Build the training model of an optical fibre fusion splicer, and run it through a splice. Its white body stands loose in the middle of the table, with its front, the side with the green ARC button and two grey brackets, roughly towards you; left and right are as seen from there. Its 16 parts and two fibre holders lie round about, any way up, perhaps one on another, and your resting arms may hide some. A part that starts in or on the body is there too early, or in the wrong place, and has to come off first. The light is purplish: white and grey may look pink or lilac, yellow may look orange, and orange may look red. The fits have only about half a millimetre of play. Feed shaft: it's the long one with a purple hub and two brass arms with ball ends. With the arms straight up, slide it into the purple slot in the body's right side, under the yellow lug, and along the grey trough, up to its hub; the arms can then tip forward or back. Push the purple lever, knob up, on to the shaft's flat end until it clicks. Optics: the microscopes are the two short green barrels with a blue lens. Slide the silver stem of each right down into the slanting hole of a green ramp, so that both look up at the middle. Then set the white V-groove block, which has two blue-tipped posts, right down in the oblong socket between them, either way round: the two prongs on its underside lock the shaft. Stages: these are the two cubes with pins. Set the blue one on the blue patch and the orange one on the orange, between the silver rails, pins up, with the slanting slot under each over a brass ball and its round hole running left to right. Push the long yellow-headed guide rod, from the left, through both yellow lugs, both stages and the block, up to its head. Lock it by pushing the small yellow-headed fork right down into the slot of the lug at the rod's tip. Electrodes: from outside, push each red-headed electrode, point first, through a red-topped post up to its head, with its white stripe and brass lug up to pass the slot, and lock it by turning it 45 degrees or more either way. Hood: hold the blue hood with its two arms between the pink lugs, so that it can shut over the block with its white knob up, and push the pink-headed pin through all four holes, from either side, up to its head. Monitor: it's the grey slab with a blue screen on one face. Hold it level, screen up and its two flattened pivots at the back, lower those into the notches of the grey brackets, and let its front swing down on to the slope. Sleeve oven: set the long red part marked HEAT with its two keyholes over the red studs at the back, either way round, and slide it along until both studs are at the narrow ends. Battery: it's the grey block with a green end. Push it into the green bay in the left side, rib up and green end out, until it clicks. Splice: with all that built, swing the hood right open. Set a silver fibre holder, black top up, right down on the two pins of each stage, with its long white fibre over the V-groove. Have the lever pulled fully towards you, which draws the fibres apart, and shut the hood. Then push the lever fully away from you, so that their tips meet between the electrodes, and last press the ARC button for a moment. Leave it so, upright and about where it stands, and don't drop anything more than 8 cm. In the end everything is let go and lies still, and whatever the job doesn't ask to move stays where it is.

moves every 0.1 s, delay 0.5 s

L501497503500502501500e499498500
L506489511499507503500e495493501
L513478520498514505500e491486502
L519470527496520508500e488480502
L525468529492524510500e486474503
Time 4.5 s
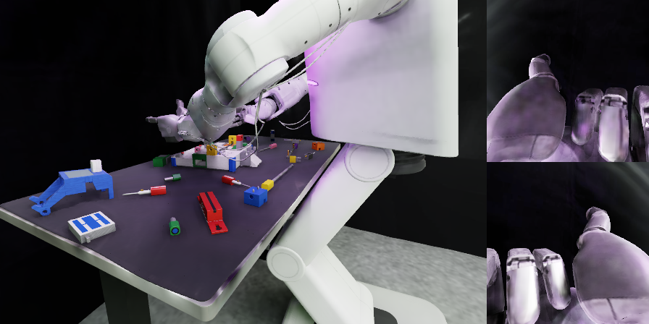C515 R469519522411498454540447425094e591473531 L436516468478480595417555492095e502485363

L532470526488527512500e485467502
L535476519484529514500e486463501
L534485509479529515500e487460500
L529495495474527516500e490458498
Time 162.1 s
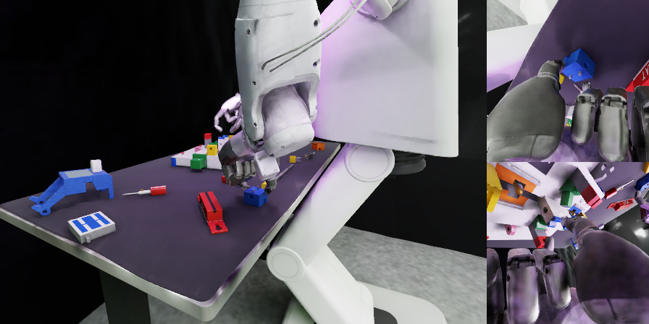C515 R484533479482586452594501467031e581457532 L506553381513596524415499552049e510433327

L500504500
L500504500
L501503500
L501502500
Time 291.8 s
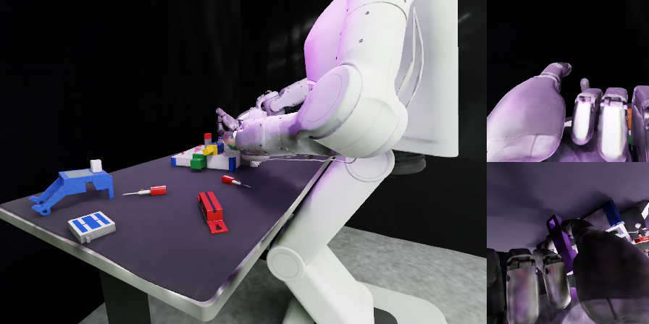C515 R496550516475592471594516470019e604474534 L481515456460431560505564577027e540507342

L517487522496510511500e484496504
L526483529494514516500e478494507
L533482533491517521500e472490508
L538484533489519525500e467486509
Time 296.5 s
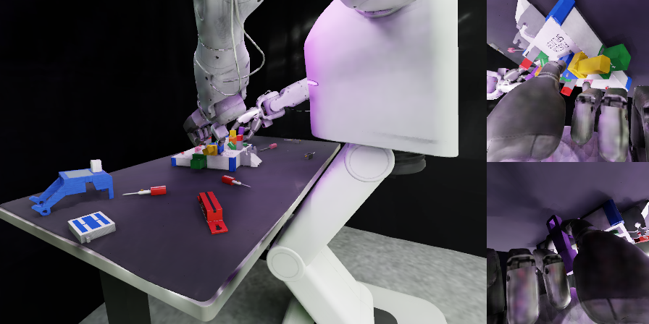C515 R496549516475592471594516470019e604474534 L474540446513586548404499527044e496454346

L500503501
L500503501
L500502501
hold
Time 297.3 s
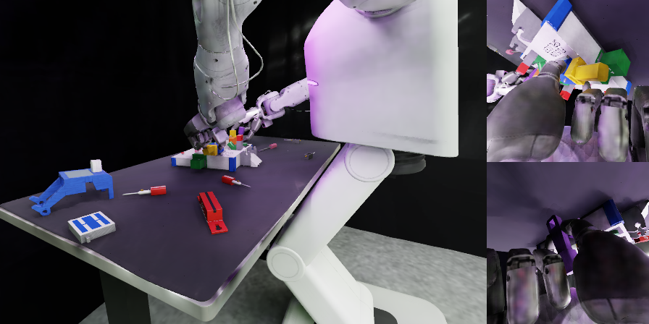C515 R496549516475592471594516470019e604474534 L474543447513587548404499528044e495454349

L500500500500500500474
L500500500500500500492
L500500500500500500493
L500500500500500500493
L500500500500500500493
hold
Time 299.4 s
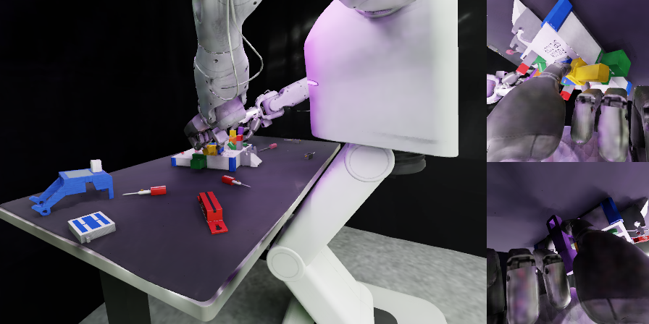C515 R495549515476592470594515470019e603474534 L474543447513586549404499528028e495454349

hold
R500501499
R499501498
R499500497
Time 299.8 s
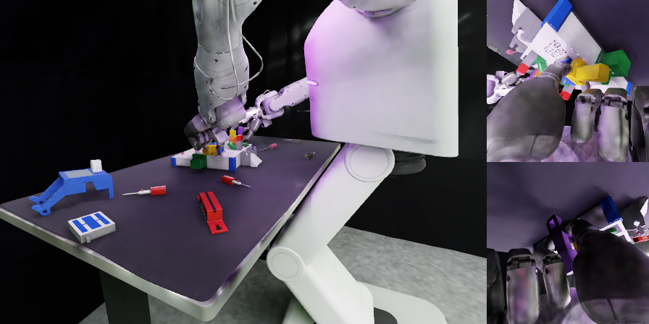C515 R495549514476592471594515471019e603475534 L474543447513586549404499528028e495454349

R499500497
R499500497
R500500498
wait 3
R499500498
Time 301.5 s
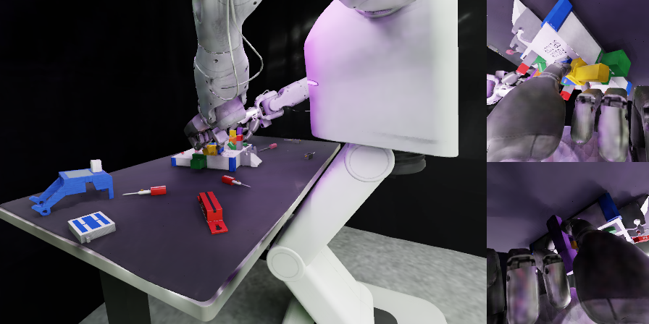C515 R494549511476592471594515470019e602475534 L474543447513586549404499528028e495454349

R499500497
R499500497
R499500496
R500500497
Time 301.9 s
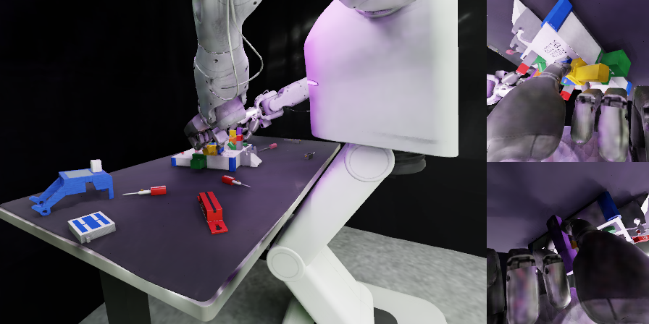C515 R494549510476592471594515470019e602475533 L474543447513586549404499528028e495454349

hold
hold
hold
hold
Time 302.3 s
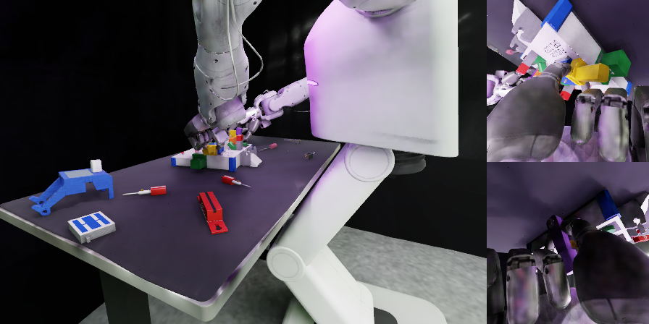C515 R493549509476592471594515470019e601475533 L474543447513586549404499528028e495454349

R501500500497499504506
R502500500494499508500
R502500500495499507500
R502500499495498507500
R503501499492497510500
R503501498491496511500
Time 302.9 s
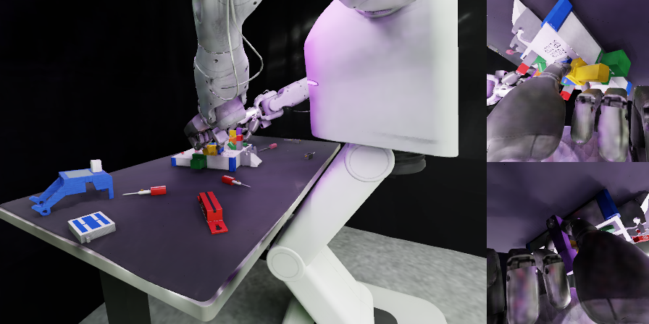C515 R493549509473591469594517471019e602476533 L474543447513586549404499528028e495454349

R503502498492496511500
R503502498496498506500
R502502498
R502502499
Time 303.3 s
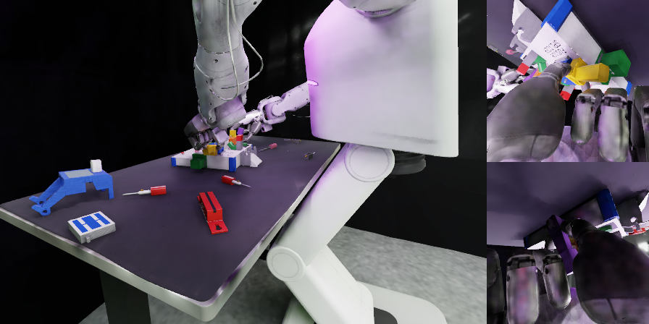C515 R494549509462584460592527471019e604478532 L474543447513586549404499528028e495454349

R502502499
R501502499
R501502499
R502502499
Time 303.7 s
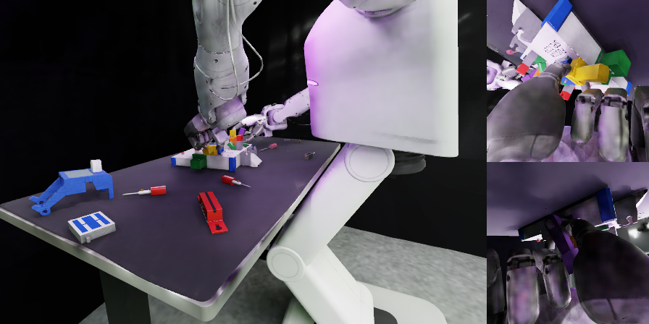C515 R494549509455576454589535471019e605481531 L474543447513586549404499528028e495454349

R502501499
R501501499
R501501499
R501501499
R501501499
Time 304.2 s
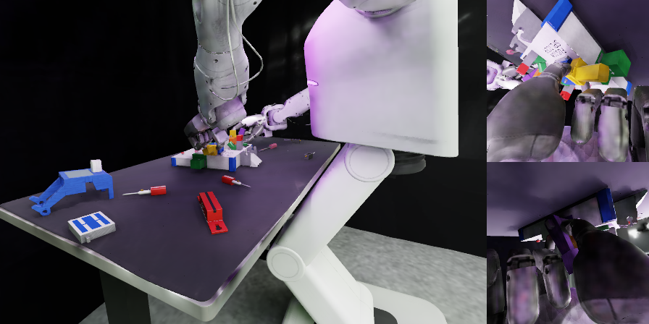C515 R494549509456577453589534471019e605481531 L474543447513586549404499528028e495454349

R501501499
R501501499500499500521 L500500500500500500521
R501501499500499500521 L500500500500500500521
R500501500500500500510 L500500500500500500511
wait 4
R502496504 L500495499
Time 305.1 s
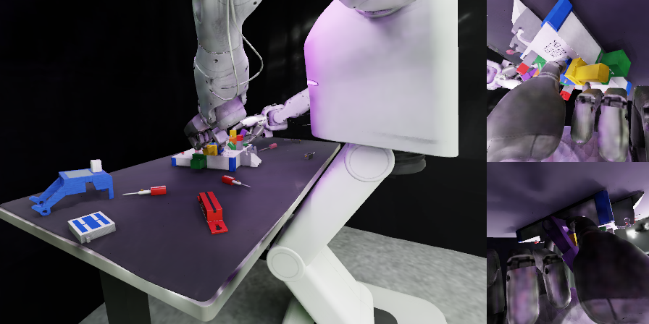C515 R495549508456577453590534472035e605481531 L474543447513586549404499528044e495454349

R505493507 L499490497
R506492509 L498488496
R506491510 L498487496
R506491510 L499487496
R505493507 L499490497
R503497503 L499496499
hold
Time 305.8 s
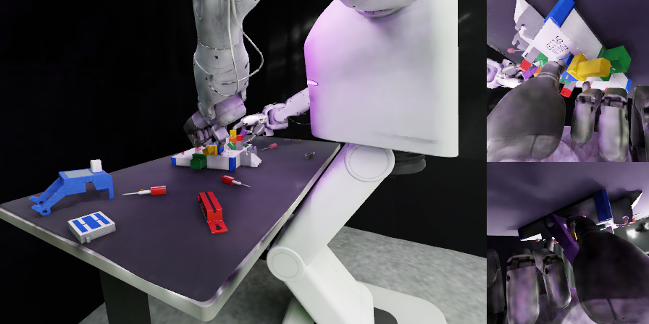C515 R497547510456577453590534472035e607480532 L474540446513586549404499528044e495452347

hold
hold
L502500501e500501500
L505499504501502500500e500503500
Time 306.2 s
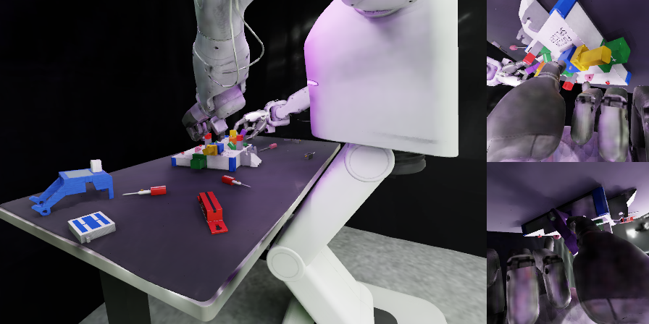C515 R498544513456577453590534472035e609478533 L474536445513586549404499528044e496451344

L510499509502505499500e500506500
L514498514503507499500e500510501
L518497517504508499500e501513501
L522495519504509499500e502515500
L524494519505510499500e502517500
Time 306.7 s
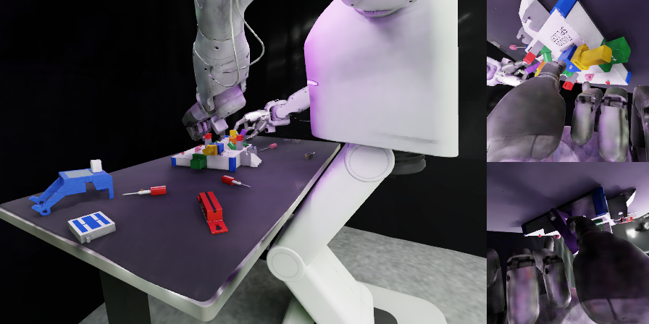C515 R498544513456577453590534472035e609477533 L474535446514586549404499528044e496452344

L525493519506511498500e504520500
L524492519506511499500e505522499
L522491517506510499500e507523498
L522491514506510499500e508524497
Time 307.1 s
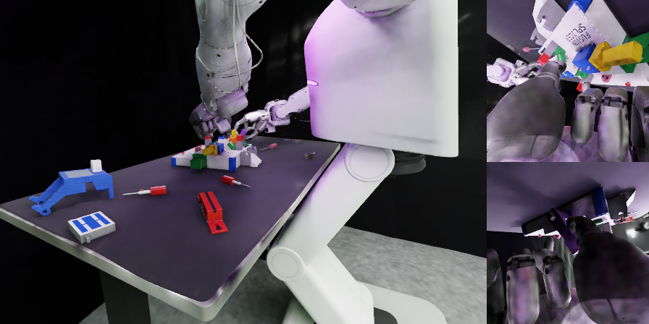C515 R499544513456577453590534472035e609477533 L481534453521583552408498539044e497457345

L519491511506509500500e510524496
L515491507506508500500e512524494
L511492503505507501500e514524493
L506494498504506501500e516523492
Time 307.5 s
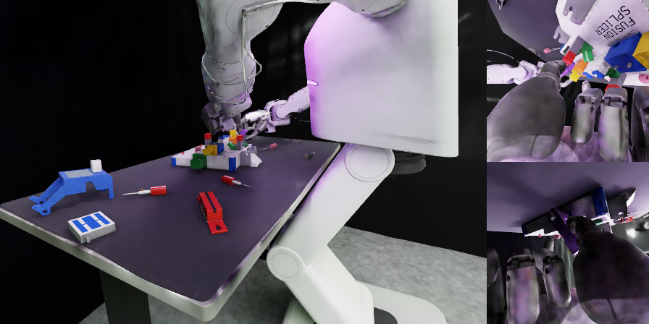C515 R499544513456577453590534472035e609477533 L491530462530578555415496553044e499465344

L502496494503504501500e518522491
L499500490502503502500e519520490
L496502486501502502500e520518489
L493505482500501502500e520516489
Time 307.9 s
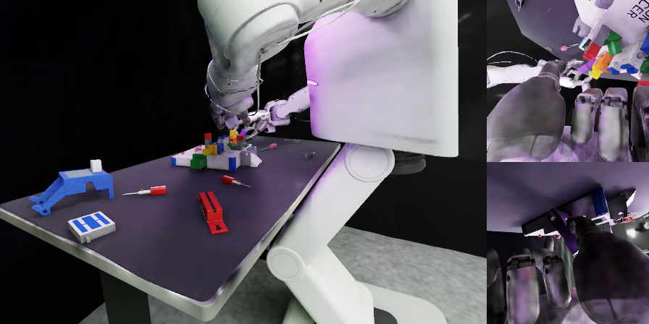C515 R499544513456577453590534472035e609477533 L497525465536573557423489562044e504475342

L492507479498501502500e520513488
L490509476497500501500e521512488
L489511474496499501500e521510488
L489512472496498502500e520507488
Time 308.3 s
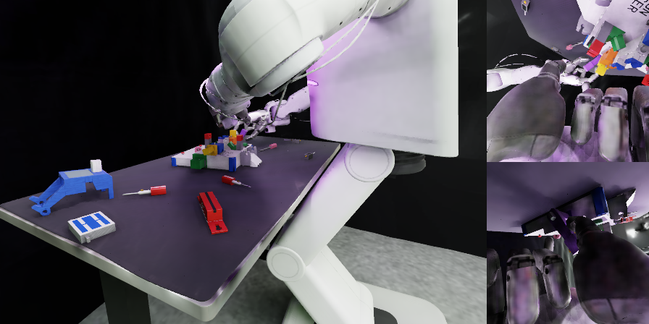C515 R499544513456577453590534472035e609477533 L496524461537572558426485565044e512484338

L490512472495498501500e518505488
L491512472495498501500e516503490
L492511474495498501500e515502491
L494510477495499500500e513502492
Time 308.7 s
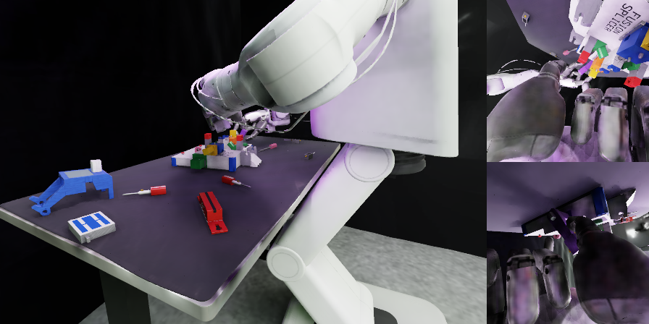C515 R499544513456577453590534472035e609477533 L492527451535576555426486566044e520489333

L496507482496499500500e510501494
L497506486e507500495
L499504492e504500497
L500501497e502500499
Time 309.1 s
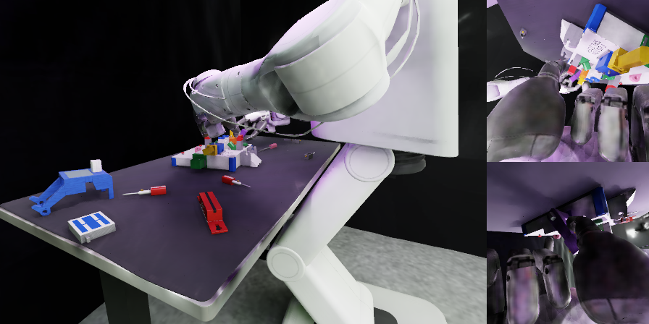C515 R499544513456577453590534472035e609477533 L487532439531580551424489564044e527491329

hold
hold
hold
hold
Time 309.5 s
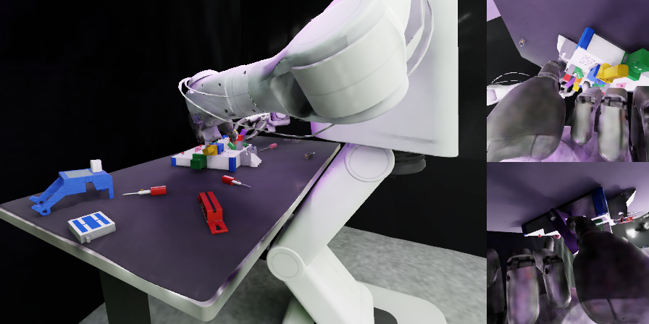C515 R499544513456577453590534472035e609477533 L486534433531582548423491564044e531491327

L500499501500499500500e502502501
L499498503502497500500e509509503
L497496504505493500500e518516505
L494495501507489499500e529521507
L490497493507484498500e539524509
L486501482506480497500e549524510
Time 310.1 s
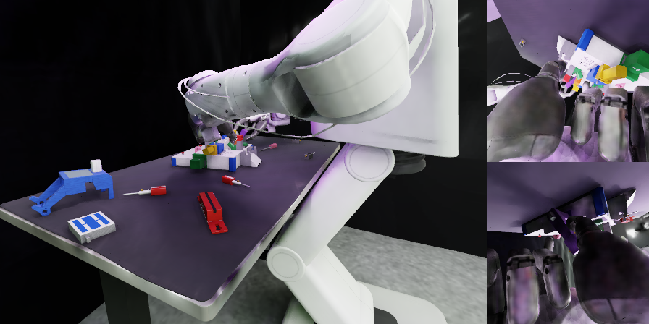C515 R499544513456577453590534472035e609477533 L486534433531582549423491563044e533493327

L484507466505476496500e557520512
L484515449502472496500e563514512
L487523433498470495500e564507513
L496528421495470494500e564500514
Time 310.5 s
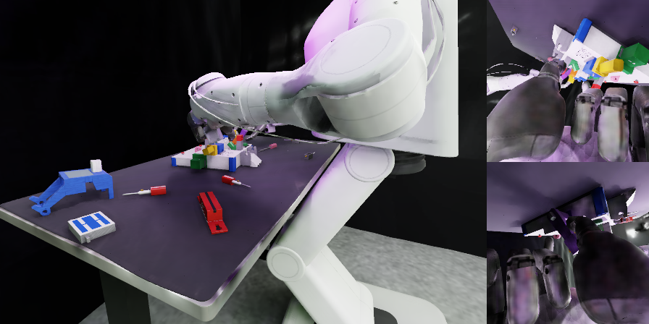C515 R499544513456577453590534472035e609477533 L483532433522577560414486549044e544499330

L506529413492471493500e561493514
L514527413490474493500e553489513
L519523423490479494500e543487512
L519516439491484495500e532489510
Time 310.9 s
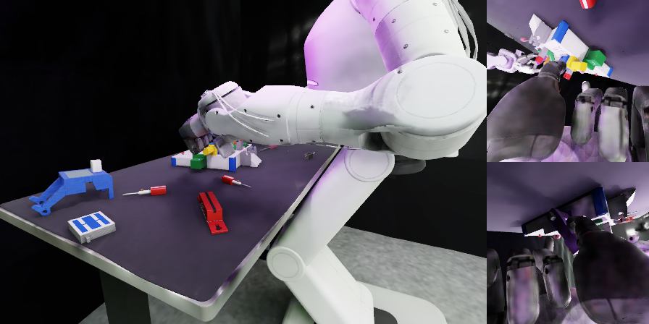C515 R499544513456577453590534472035e609477533 L476538412500575567401490512044e568505335

L513509464494490497500e518493506
L506504487498496499500e507497503
L501500496
hold
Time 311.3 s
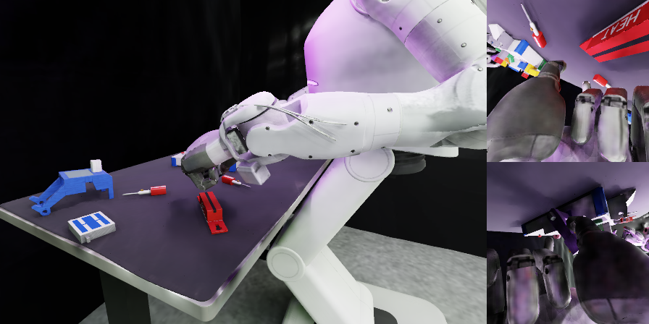C515 R499544513456577453590534472035e609477533 L480549377484583553403498475044e589503340

hold
hold
hold
hold
